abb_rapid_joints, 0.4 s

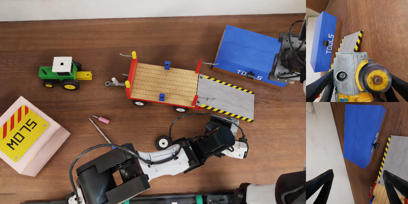R joints -13 89 91 -57 1 88, 389 -347 272, 55 -14 -82, -80 17 -57, 80. L joints -69 115 64 14 -14 52, 231 -220 89, 51 -63 -58, -70 9 -71, 72. Camera 23 28 898, 36 -2 -93, -4 -100 0
T_ROB_R: MoveAbsJ [-13.3,88.9,90.8,-56.6,0.5,88.3], vmax, fine, tool0;
T_ROB_R: g_MoveTo 79.9;
T_ROB_L: MoveAbsJ [-68.8,114.6,64.0,13.9,-14.3,51.6], vmax, fine, tool0;
T_ROB_L: g_MoveTo 71.7;

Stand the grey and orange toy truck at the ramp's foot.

T_ROB_R: g_MoveTo 79.5;
T_ROB_L: MoveAbsJ [-72.4,125.2,77.1,17.8,-17.5,59.3], vmax, fine, tool0;
T_ROB_L: g_MoveTo 67.6;
